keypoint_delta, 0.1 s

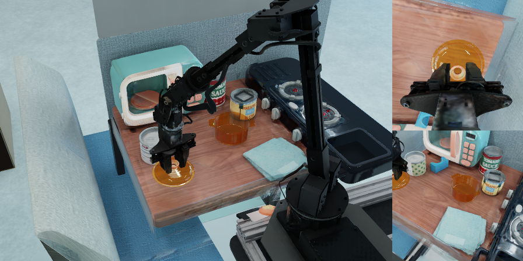R -48 591 634, -3 100 2, -84 -1 -55, 23. Camera 656, 0 63 78, 100 0 0

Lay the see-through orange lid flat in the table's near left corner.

R499529495487500485525501509
